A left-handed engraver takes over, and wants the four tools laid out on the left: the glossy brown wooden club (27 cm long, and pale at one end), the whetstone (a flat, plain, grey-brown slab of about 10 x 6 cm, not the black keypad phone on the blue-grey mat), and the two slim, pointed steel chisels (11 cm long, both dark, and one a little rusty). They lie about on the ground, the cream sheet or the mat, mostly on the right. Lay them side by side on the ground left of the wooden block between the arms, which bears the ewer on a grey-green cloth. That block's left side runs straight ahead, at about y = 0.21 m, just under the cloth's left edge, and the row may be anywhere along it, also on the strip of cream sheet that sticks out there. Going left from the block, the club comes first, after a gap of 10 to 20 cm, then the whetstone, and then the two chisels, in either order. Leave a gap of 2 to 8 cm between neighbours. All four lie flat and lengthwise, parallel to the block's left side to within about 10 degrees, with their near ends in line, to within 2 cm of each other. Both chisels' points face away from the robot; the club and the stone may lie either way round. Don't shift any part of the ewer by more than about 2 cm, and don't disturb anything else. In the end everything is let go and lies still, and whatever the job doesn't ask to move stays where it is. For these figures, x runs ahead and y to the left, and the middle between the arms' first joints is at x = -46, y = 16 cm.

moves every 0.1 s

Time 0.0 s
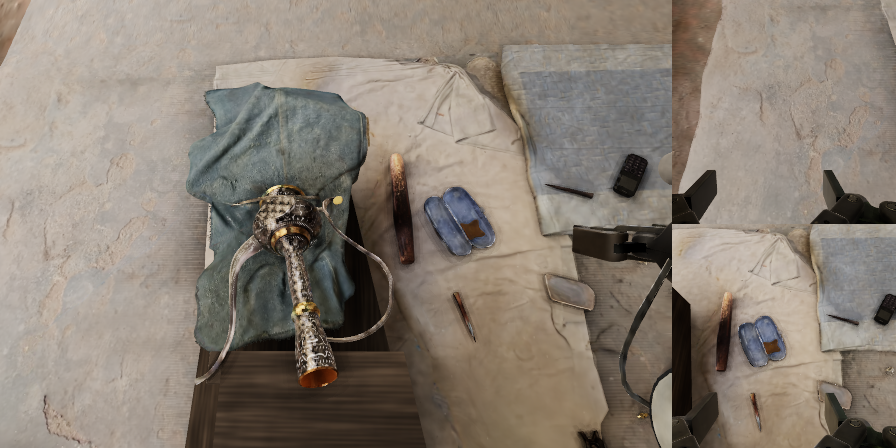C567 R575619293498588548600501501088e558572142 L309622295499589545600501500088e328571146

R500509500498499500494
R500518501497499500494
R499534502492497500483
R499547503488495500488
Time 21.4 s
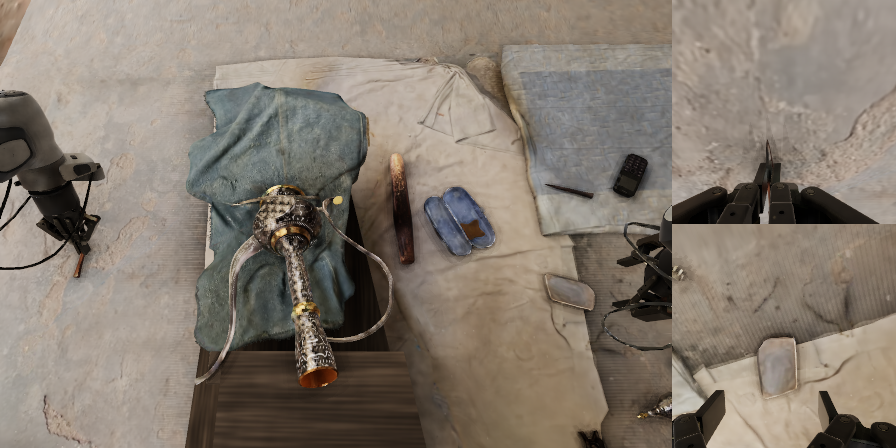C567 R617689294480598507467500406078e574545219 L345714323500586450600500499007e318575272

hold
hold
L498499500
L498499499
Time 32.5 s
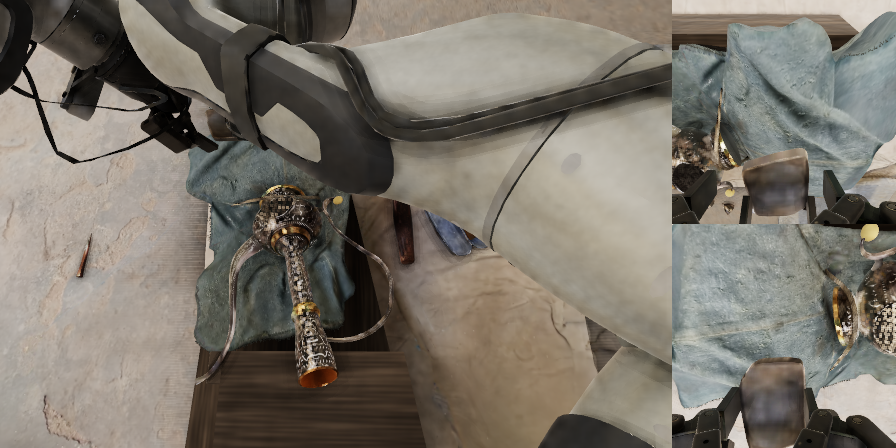C567 R458625341479598500499499400056e543555243 L450625340551586499502500600088e342556248

R501498497 L502501502
R502500497
R502500497
R503500498
R503500498
R503500498
R502500498
R502500498
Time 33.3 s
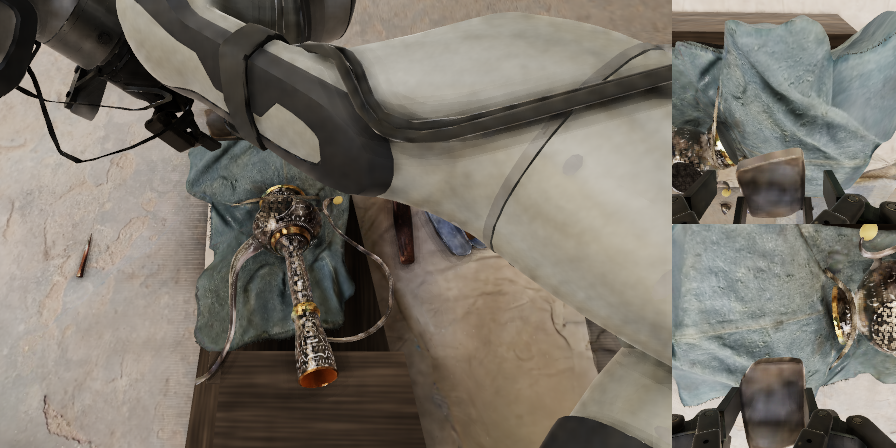C567 R458624341479598500499500400056e543555243 L450625341550586500501500600088e342556248

R502500498
R502501498
hold
hold
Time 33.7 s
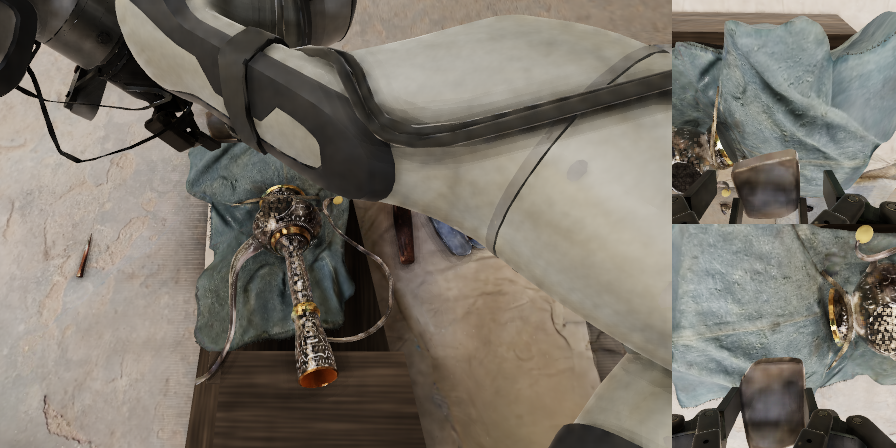C567 R458624340480598500499500400056e543555242 L450625341550586500501500600088e342556248

hold
R500500503
R500500503
R500500503 L499500499500500501460
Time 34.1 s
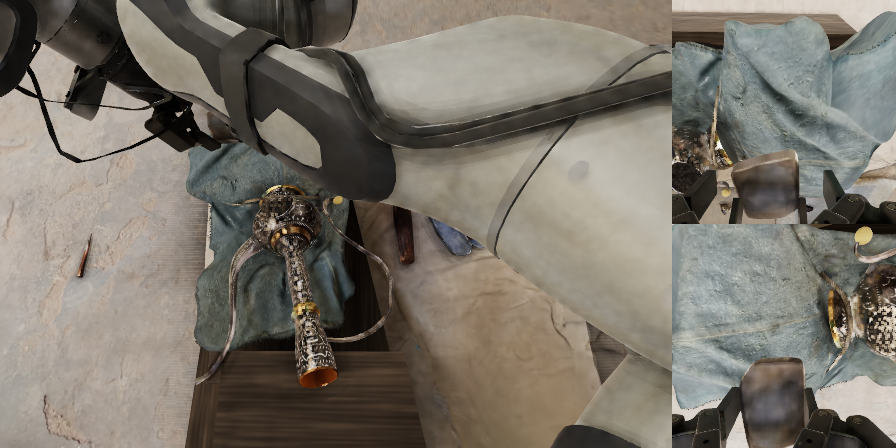C567 R458625340480598500499499400056e543555242 L450625341550586500501500600088e342556248

R499499502 L499500499500500501460
R499499502 L499500499500500501460
R498499502 L499500499499500500460
R497499500 L499499500500500500460
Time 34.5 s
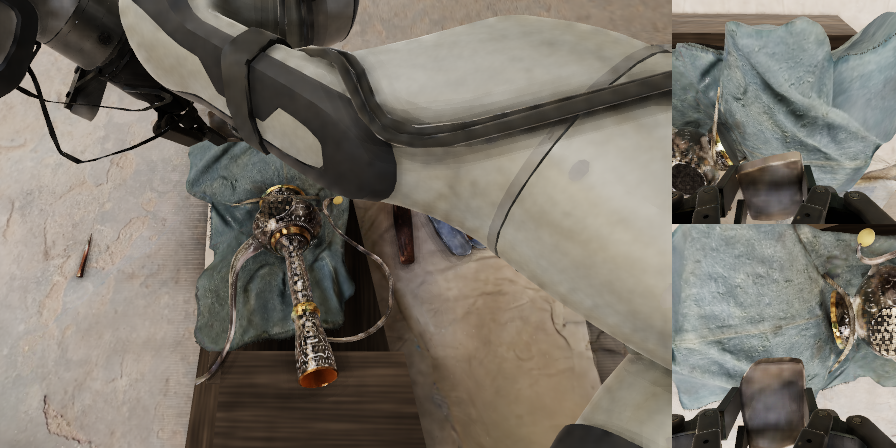C567 R459625341480598500498500400056e543555242 L450625341550587500501500600056e342556248

R497499500 L499499500500500500460
R497499500 L499499500500500500460
R497499500
R497500500
R497499500
R497500500
R497500500500500501516
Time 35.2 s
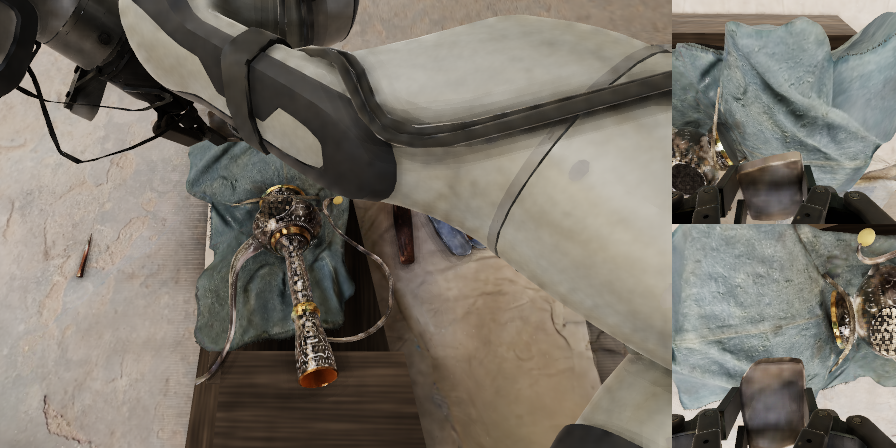C567 R459625341480598500498500400056e543555242 L450625341550587500501500600056e342556248

R498500500500500501516
R498500499500500501516
R498500499499500501510
hold
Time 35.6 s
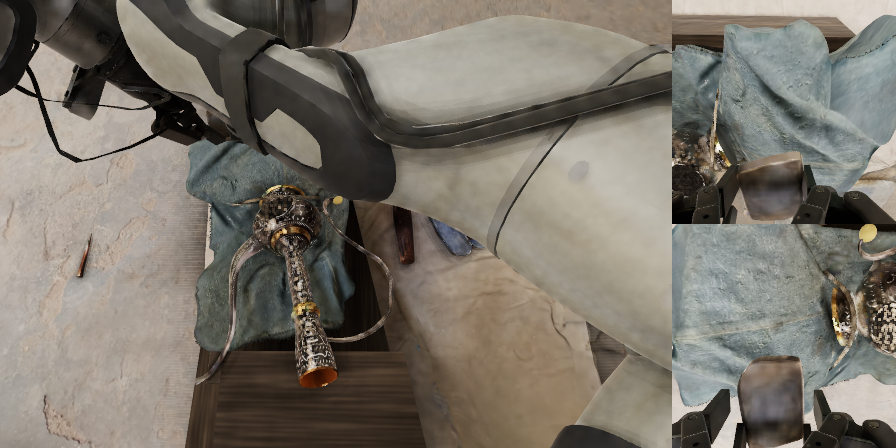C567 R458624341479598501499501400071e543555242 L449625341550587500501500600056e342556248

L502499498
R501501499 L502499498
R502502500 L502499499
R502502500
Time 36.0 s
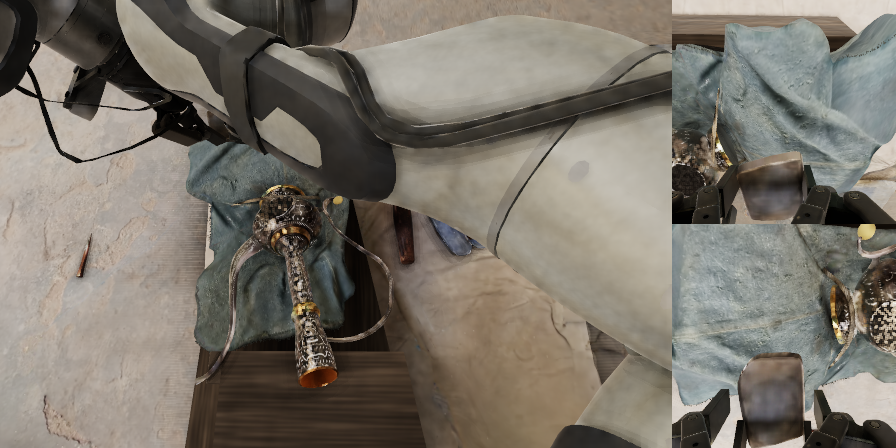C567 R458624341479598500498500400072e543555242 L450625341550587500501500600056e342556248

R502502500
R502502500
R508495500 L496499500
R513489499 L491499500
R528482499 L479499500
R540475498 L467499501499501500490
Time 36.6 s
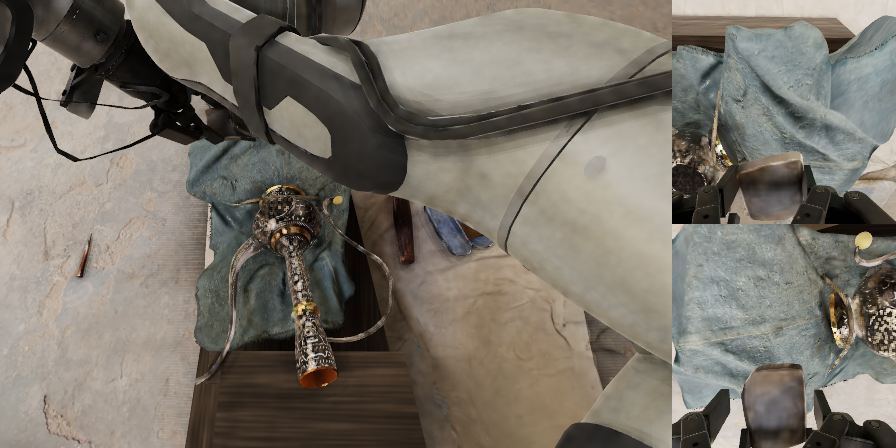C567 R461622342479598500497499400072e545554241 L448625341549587500501500600056e342556247

R558476497 L450500499500505500490
R571481495501500499500 L438501497500508499490
R580492492501501499500 L424504493500516499490
R583501489501502499500 L415506490500522499490
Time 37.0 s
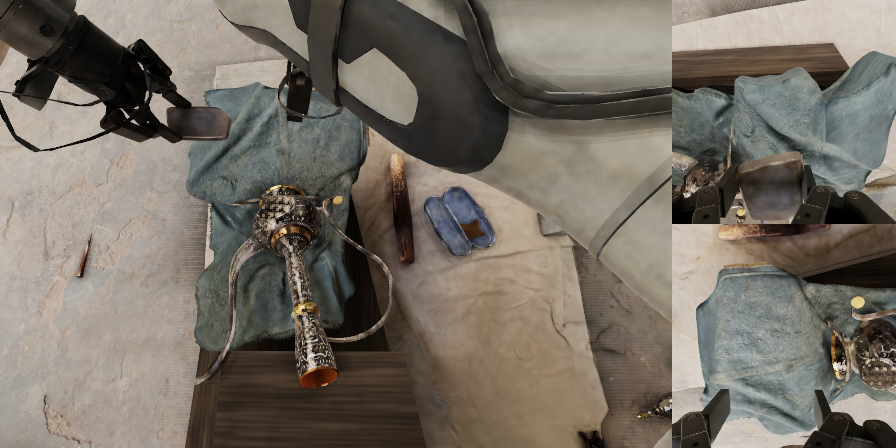C567 R480616344478598500496499400072e550550236 L430624341548588494511501599056e337553244

R583509487501503499490 L411510486500529498490
R581514487501503499490 L412512484500533497490
R579517489502503499485 L418523483500536496490
R577519491502504499494 L425532482500538496490
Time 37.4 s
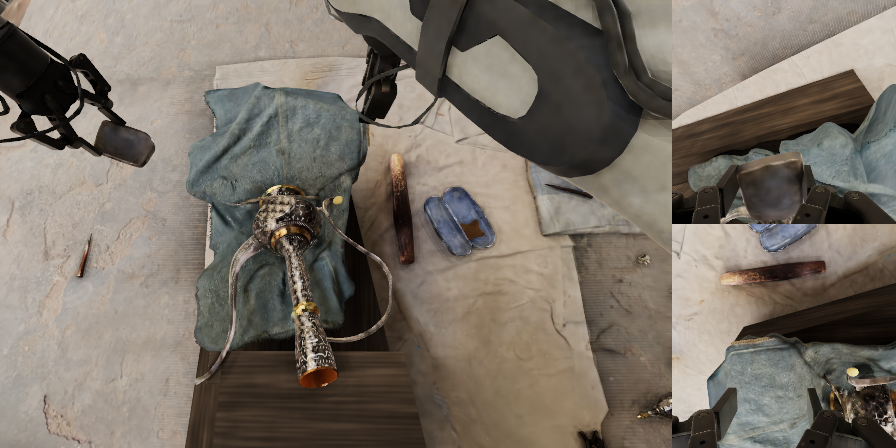C567 R505620344479598499492498400059e555547228 L403628337543588478543502590056e331551242

R575521492502504500489 L435547483500539496490
R574522493502504500494 L441559485500539497490
R574523494503504500489 L450572488500540498490
R573524494503503500494 L457579489499540498490
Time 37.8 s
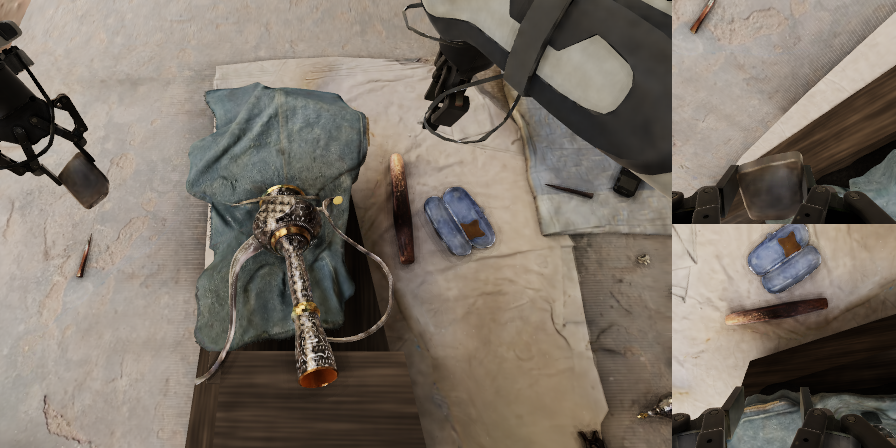C567 R526626344479598500488497401050e559546225 L385641331533588465571501570056e328552245

R572525494503503500488 L464584491498541498490
R571526495503503500494 L468586491498541497490
R570527496503504500494 L472587492498540497490
R569528496503504500500 L477589493499540497490
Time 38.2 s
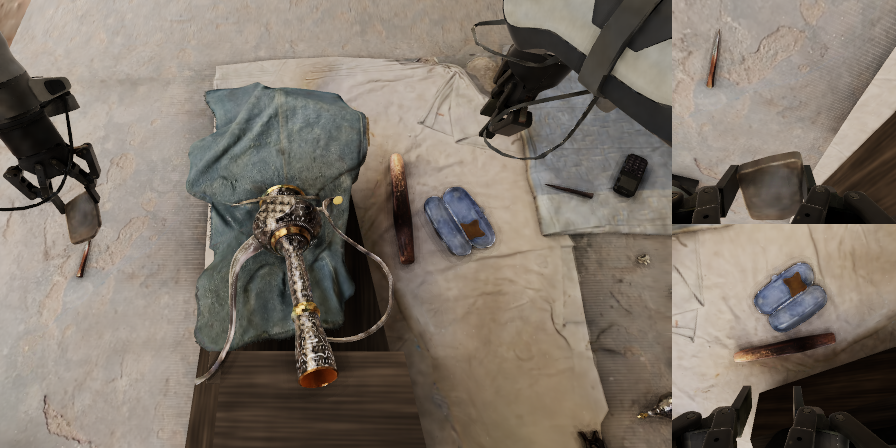C567 R552635344479598502482498402038e562545224 L372668327514587452595502532056e327560257

R568530498502503499500 L482591495500535497490
R567532499502503499500 L485592495500530497490
R566535503502503499500 L489585496500521497490
R566538505502503500500 L491578497500515497490
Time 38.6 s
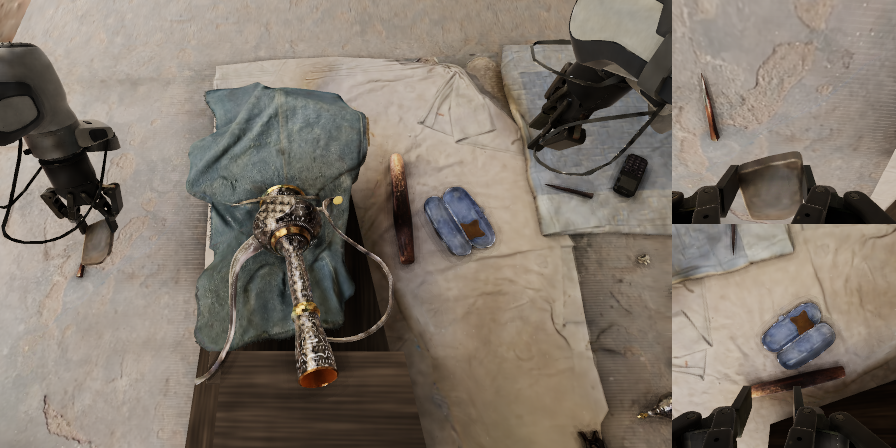C567 R571643344479598503478499402038e565546225 L367690326502586450600502507056e328567265

R566540506501503500500 L493564498500509498490
R566542507501503500500 L495553499500506498490
R565543508501503499500 L498540499500505498490
R565543510501503499500 L499531500501504498490
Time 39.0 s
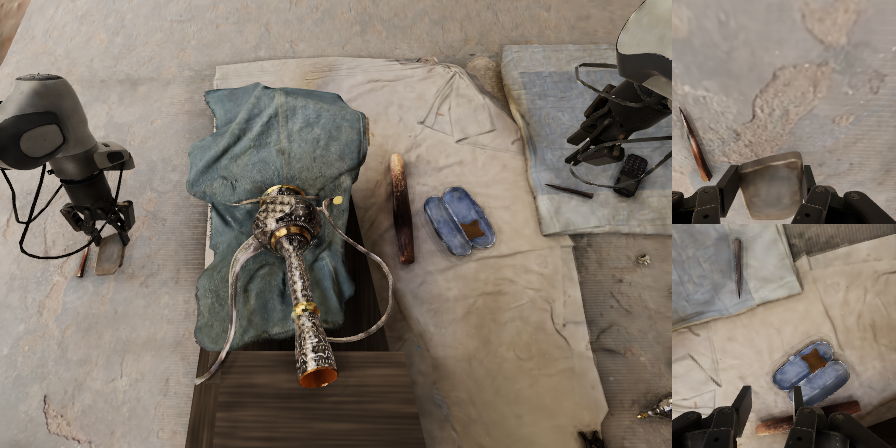C567 R594657344479598504472498404038e571549233 L365707325500586449600501503056e328575272

R564544512 L501524501501504498490
R564545513502502499500 L501520501501504498490
R563547514502502499500 L501517500500504498490
R563549514 L501516500500504498490
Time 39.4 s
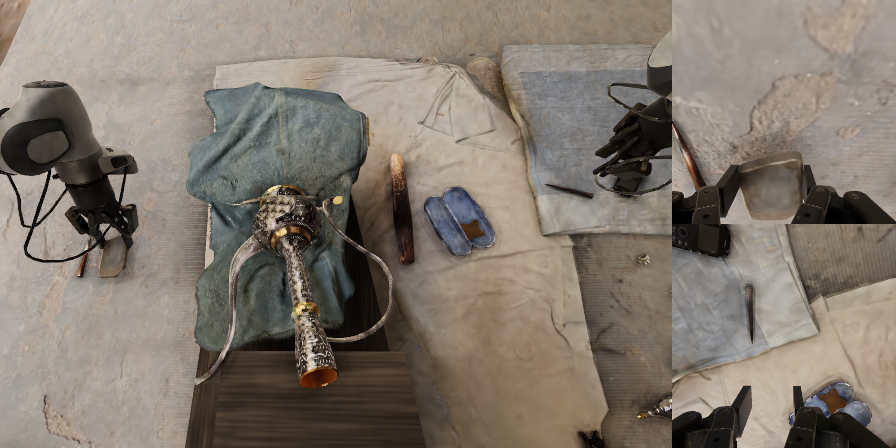C567 R613670345479598506468499405038e577554243 L365711325500586449600501502056e328576273

R557547514501500499500 L501515501500504498490
R552545514 L501514501501504498490
R542537514 L502513502501504498490
R534530514501499499500 L502512501501504498490
